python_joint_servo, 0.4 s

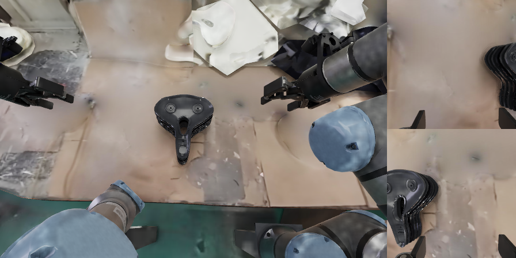R joints -69 -62 -120 -69 105 26, 372 -235 308, 20 34 -92, -2 -94 -35, 85. L joints -41 -68 -111 -99 68 48, 372 370 308, 20 -35 -91, 0 -93 36, 86. Camera 72 -33 753, 45 4 -89, 3 -100 -3
right.servo_j([-1.207, -1.087, -2.101, -1.200, 1.827, 0.451])
right.gripper.move(0.085)
left.servo_j([-0.716, -1.181, -1.940, -1.733, 1.178, 0.838])
left.gripper.move(0.086)

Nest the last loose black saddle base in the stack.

finish()
